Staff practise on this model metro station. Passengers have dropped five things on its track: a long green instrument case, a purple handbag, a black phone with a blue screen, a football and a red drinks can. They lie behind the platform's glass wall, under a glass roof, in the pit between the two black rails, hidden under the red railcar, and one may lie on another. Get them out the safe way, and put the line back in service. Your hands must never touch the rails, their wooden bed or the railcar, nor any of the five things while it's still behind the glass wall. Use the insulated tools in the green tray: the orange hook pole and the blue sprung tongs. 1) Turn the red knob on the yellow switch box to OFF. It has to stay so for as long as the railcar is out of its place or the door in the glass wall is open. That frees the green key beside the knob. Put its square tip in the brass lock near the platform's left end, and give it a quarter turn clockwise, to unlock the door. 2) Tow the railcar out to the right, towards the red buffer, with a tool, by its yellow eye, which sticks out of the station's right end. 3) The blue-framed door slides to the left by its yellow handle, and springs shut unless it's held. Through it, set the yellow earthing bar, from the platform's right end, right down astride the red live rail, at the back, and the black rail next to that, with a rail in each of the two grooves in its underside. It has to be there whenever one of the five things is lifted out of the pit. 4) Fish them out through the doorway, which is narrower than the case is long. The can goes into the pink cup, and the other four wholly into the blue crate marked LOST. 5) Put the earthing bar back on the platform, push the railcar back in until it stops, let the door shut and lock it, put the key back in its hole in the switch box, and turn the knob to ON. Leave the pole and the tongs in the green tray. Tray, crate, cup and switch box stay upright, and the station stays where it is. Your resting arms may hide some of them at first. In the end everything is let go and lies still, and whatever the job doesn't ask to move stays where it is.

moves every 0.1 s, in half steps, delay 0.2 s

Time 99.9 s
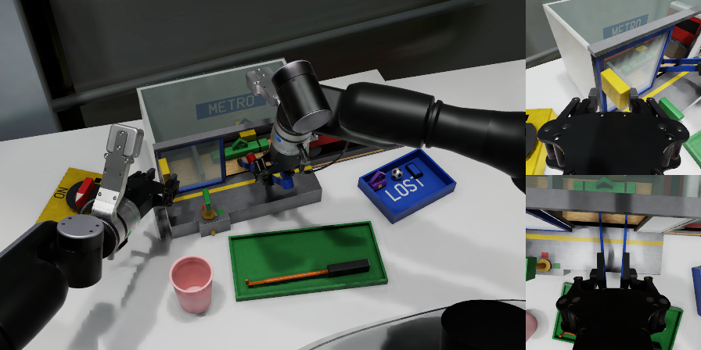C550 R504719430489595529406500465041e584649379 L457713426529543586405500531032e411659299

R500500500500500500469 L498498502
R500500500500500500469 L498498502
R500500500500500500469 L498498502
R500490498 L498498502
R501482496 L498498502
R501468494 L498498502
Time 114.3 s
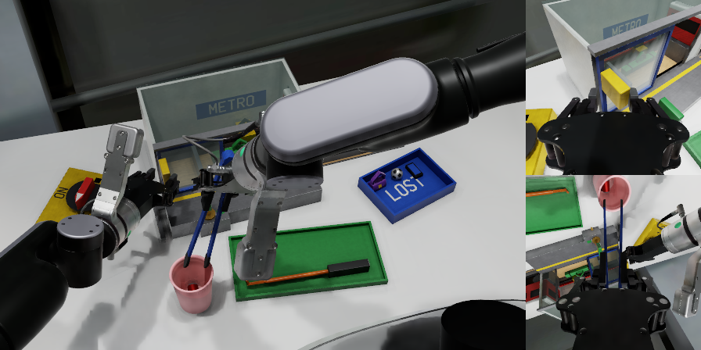C550 R483683394465583542594532515034e584603373 L457713426529543586405500531032e411659299

R540500521480526514500 L498498502
R542508524479528514500 L498498502
R538516521479526514500 L498498502
R538524521477526513500 L498498502
R537530517476524515500 L498498502
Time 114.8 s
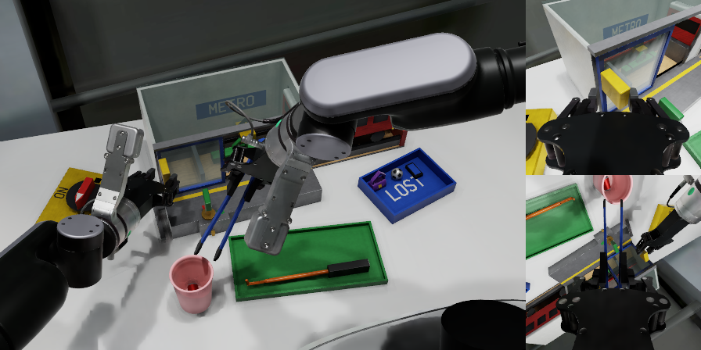C550 R493684400464586536590542489034e595608375 L457713426529543586405500531032e411659299

R537534518476524515500 L498498502
R537538517475524513500 L498498502
R535540516475526513500 L498498502
R537540517476526515500 L498498502
R536542514474524515500 L498498502
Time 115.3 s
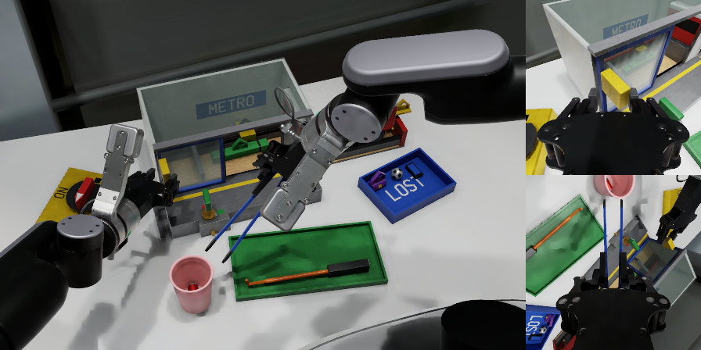C550 R503692404460588525579547460034e608617375 L457713426529543586405500531032e411659299

R534544514472522514500 L498498502
R532546513474522515500 L498498502
R534548514472522514500 L498498502
R533548509472520514500e533552489 L498498502
R530548511472520514500e530552486 L498498502
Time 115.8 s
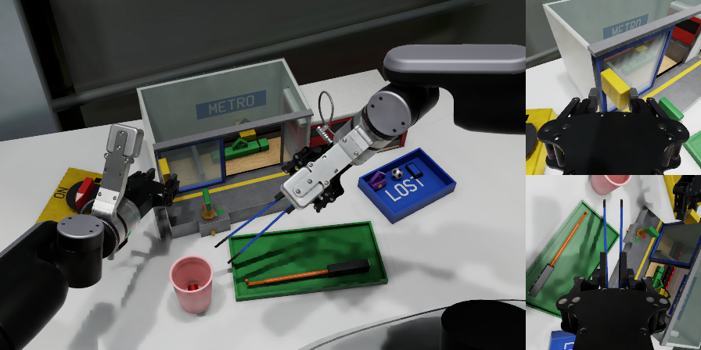C550 R512703407452587512561543434034e618628374 L457713426529543586405500531032e411659299

R527552506470520516500 L498498502
R528554510470518514500 L498498502
R529554508470518514500 L498498502
R527554506470518516500 L498498502
R525558506472516516500 L498498502
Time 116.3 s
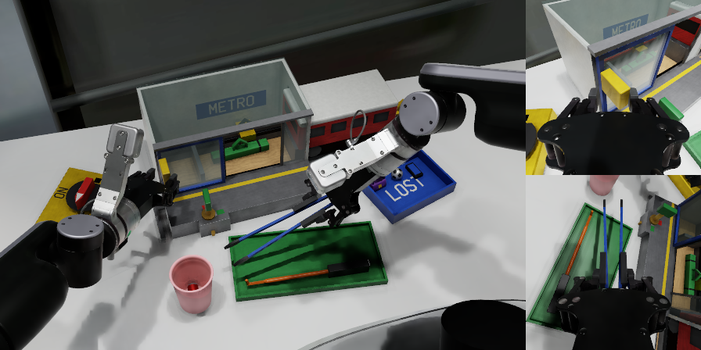C550 R519716409442581498544530415034e624639371 L457713426529543586405500531032e411659299

R523560505470514516500 L498498502
R520556502470512514500 L498498502
R516548503477510513500 L498498502
R512538503481508510500 L498498502
R510532500484508509500 L498498502
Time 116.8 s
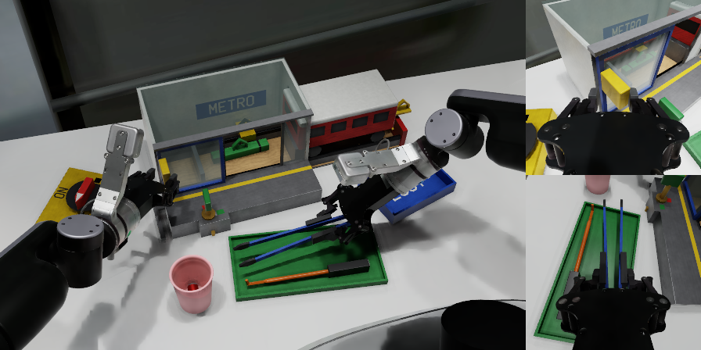C550 R525729410429569486530511405034e625649369 L457713426529543586405500531032e411659299

R504524501488506508500 L498498502
R504520501490504506500 L498498502
R502516500493502505500 L498498502
R502510500495502503500 L498498502
R500510500 L498498502
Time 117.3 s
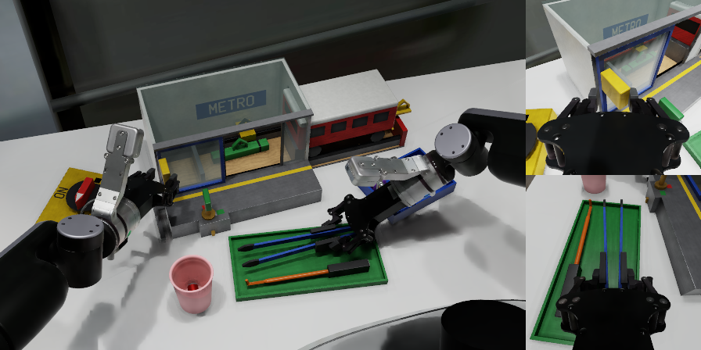C550 R527736410424562481525501403034e623655368 L457713426529543586405500531032e411659299

R498512502 L498498502
R498514500 L498498502
R498510500 L498498502
R498506500 L498498502
L498498502
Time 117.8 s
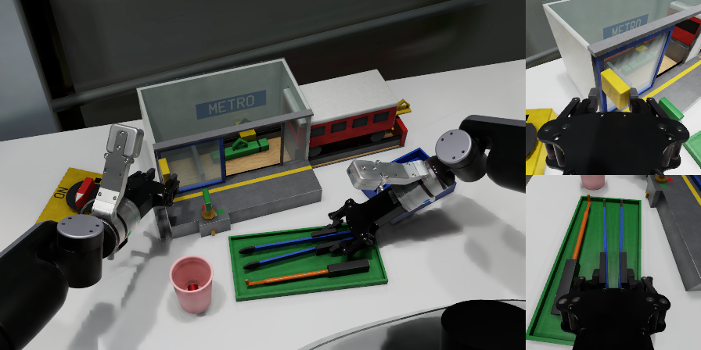C550 R527739410423561481524500403034e621657368 L457713426529543586405500531032e411659299

L498498502
L498498502
L498498502
L498498502
L498498502
L498498502
L498498502
L498498502
L498498502
L498498502
L498498502
R500500500500500500514 L498498502
R500500500500500500512 L498498502
R500500500500500500507 L498498502
L498498502
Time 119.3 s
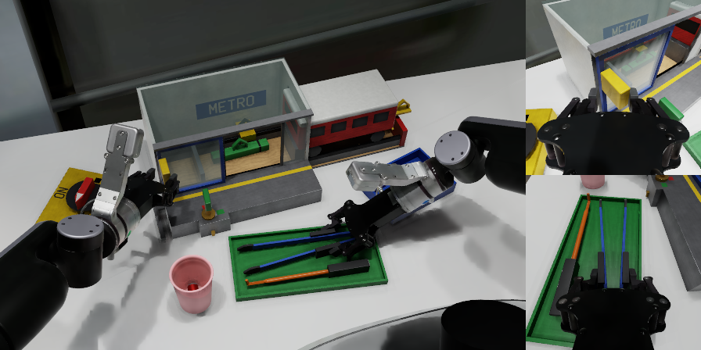C550 R527739410423561481524500403042e621657368 L457713426529543586405500531032e411659299

L498498502
L498498502
R508480502 L498498502
R516460503 L498498502
R513456495500502502500 L498498502
R508462483499504506500 L498498502
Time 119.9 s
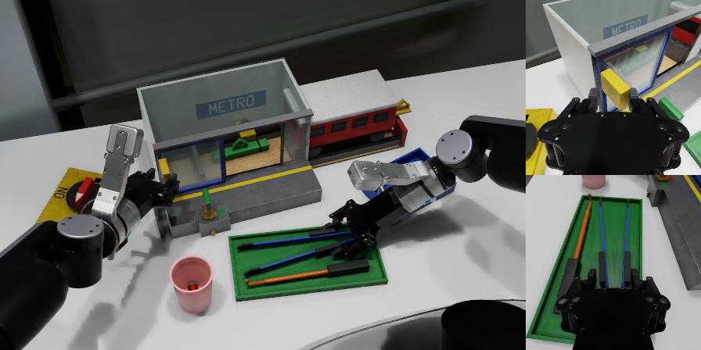C550 R528738410423561481524500403045e623656368 L457713426529543586405500531032e411659299

R509474467498508508500 L498498502
R512482464498510510500 L498498502
R513490460498506508500 L498498502
R509496467499506506500 L498498502
R506500475499504506500 L498498502
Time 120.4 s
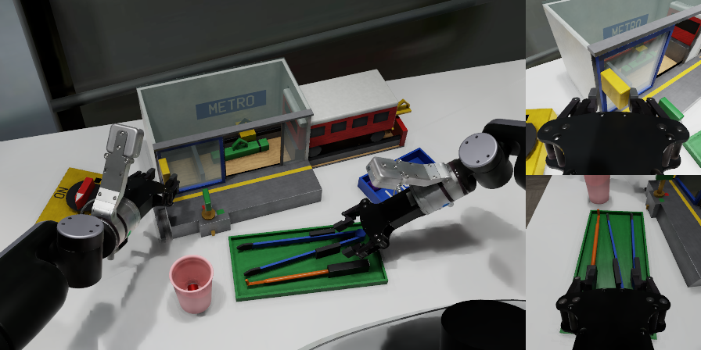C550 R531731404419557485518500402045e632653363 L457713426529543586405500531032e411659299

R505502479499504506500 L498498502
R506502483 L498498502
R506504483497502503500 L498498502
R505502485499504504500 L498498502
R505504485 L498498502
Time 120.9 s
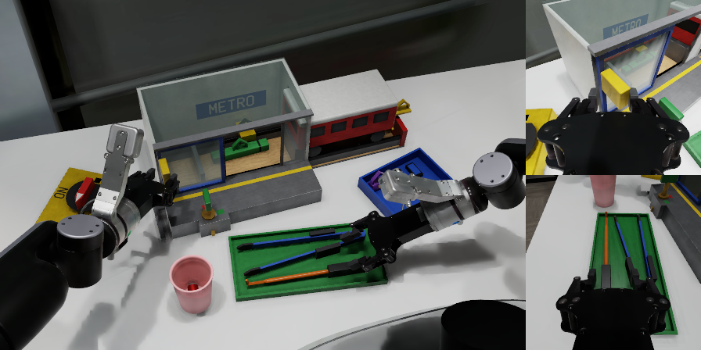C550 R533731399416553488514500401045e637652359 L457713426529543586405500531032e411659299

R503502484500502502500 L498498502
R502500492 L498498502
R501500496 L498498502
L498498502
L498498502
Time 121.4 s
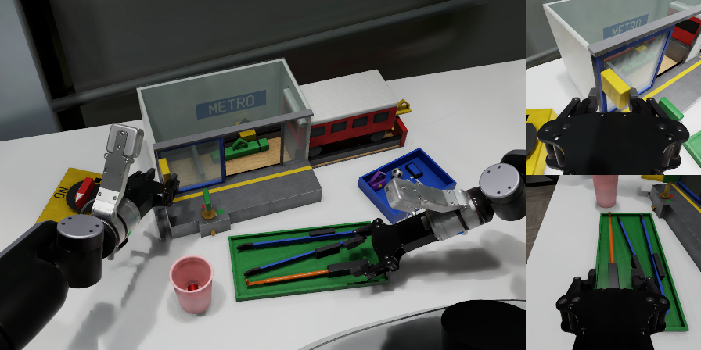C550 R534732396415552490512500401045e639653357 L457713426529543586405500531032e411659299

L498498502
L498498502
L498498502
L498498502
L498498502
L498498502
L498498502
L498498502
L498498502
R494510499500496500480 L498498502
R490520498500494500480 L498498502
R490522498498494500487 L498498502
R494520501 L498498502
R494516501500498500500 L498498502
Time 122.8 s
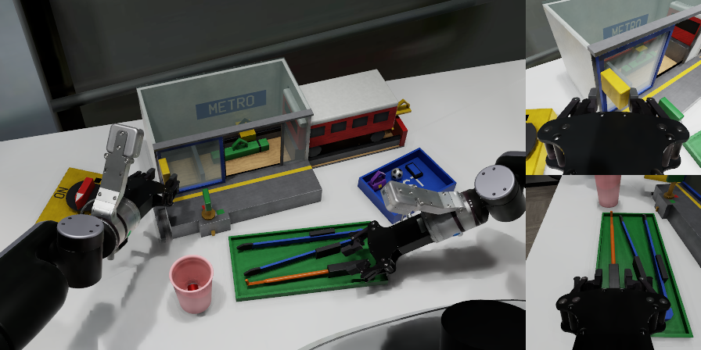C550 R532734396415552487515500401028e637654358 L457713426529543586405500531032e411659299

R496512499 L498498502
R496514501 L498498502
R495514503 L498498502
R496514501 L498498502
R498508502 L498498502
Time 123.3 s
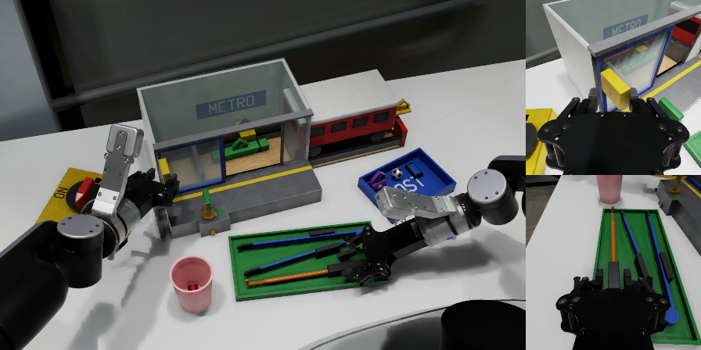C550 R531737396415551486516500401027e634656360 L457713426529543586405500531032e411659299

R500504502 L498498502
L498498502
L498498502
L498498502
L498498502
L498498502
L498498502
L498498502
L498498502
L498498502
L498498502
L498498502
R500500500500498500474 L498498502
R500500500500498500474 L498498502
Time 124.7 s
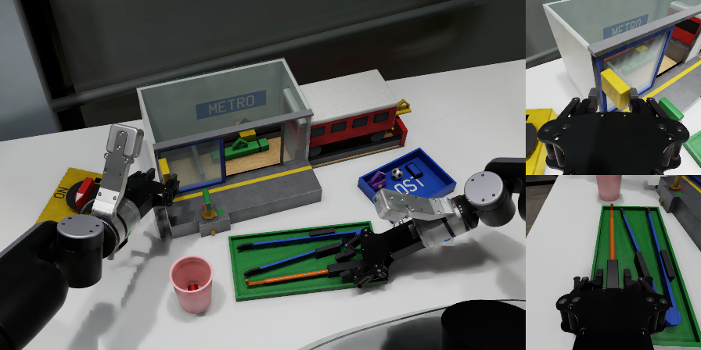C550 R531738396415552486516500401027e633657360 L457713426529543586405500531032e411659299

R500500502500500500485 L498498502
R500498500500500500486 L498498502
R500498500500500500486 L498498502
L498498502
L498498502
R500486500 L498498502
R500472500 L498498502
R502460502501512496490 L498498502
R503454503502524490490 L498498502
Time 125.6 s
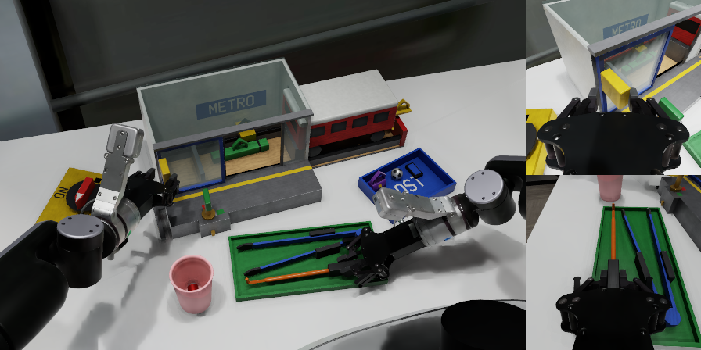C550 R531737396416552485517500401015e634656360 L457713426529543586405500531032e411659299

R500454500501530488490 L498498502
R493456503501534488490 L498498502
R487460505501534486490 L498498502
R484462507499532487490 L498498502
R477464509497532487490 L498498502
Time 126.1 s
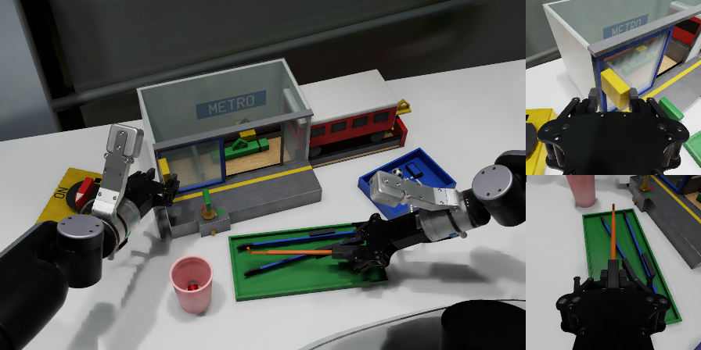C550 R532728398422561508490500401015e642649355 L457713426529543586405500531032e411659299

R477468513497534487490 L498498502
R468466515497532487490 L498498502
R465468517495532487490 L498498502
R460468522494532488490e456530533 L498498502
R457470525494532488490e445536537 L498498502
